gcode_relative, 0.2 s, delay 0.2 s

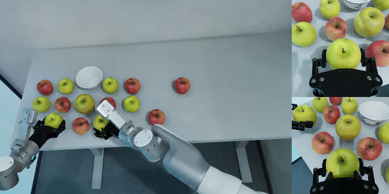R 547 217 61, 53 69 -49, 79 -61 0, 64. L 554 401 66, 85 -18 -49, -21 -98 -1, 63. Camera 163 -6 874, 51 8 -85, 1 -100 -8

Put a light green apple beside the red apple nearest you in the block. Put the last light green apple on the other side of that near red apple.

T1 G91 G1 X1.0 Y-0.6 Z-4.5 A0.1 B-0.1 C0.0 S71.2
T2 G91 G1 X0.2 Y0.0 Z-6.2 A0.0 B0.0 C0.0 S71.2
